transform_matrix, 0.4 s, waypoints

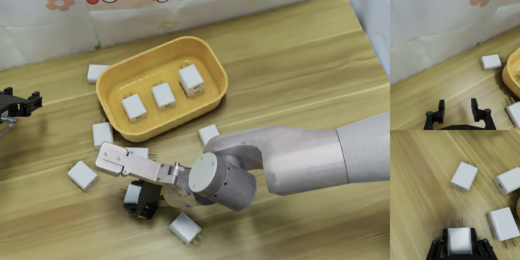R 372 78 18, 31 53 -79, 86 -50 0, 36. L 582 233 107, 63 -30 -72, -44 -90 0, 45. Camera 119 36 842, 39 -11 -92, -28 -96 0
right matrix: 0.398 0.863 0.311 0.372 0.681 -0.505 0.530 0.078 0.615 0.000 -0.789 0.018; gripper: 0.036
left matrix: 0.646 -0.435 0.627 0.582 -0.314 -0.900 -0.302 0.233 0.695 -0.002 -0.719 0.107; gripper: 0.045

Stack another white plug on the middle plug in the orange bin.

right matrix: 0.435 0.838 0.329 0.381 0.663 -0.545 0.514 0.072 0.610 -0.006 -0.793 0.058; gripper: 0.000
left matrix: 0.647 -0.435 0.626 0.582 -0.314 -0.900 -0.302 0.233 0.695 -0.001 -0.719 0.107
